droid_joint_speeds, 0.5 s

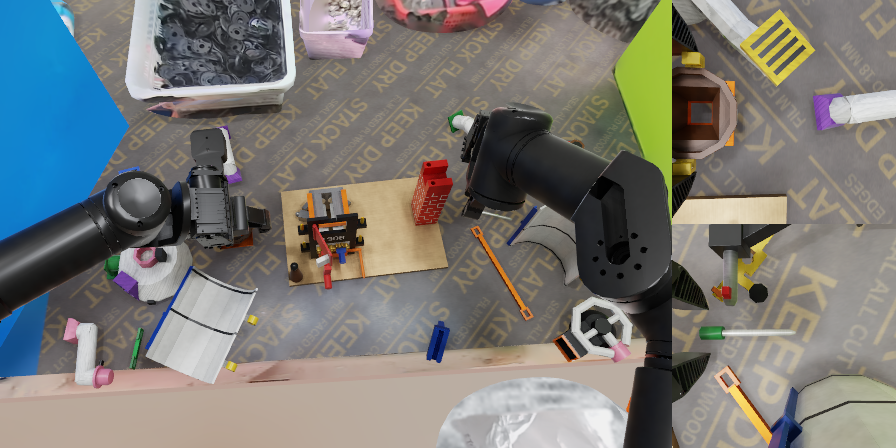R joints -106 -17 143 -59 116 -31 -48, 583 -253 29, 3 -2 -100, -97 24 -3, 35. L joints -88 45 -98 -93 150 28 67, 518 183 47, 26 3 -97, 13 -99 0, 89. Camera 146 3 873, 42 0 -91, 0 -100 0

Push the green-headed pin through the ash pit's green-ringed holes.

[0.07, 0.01, -0.02, 0.05, 0.02, 0.01, 0.01, 0.67, 0.00, 0.00, 0.00, 0.00, 0.00, 0.00, 0.00, 0.49]
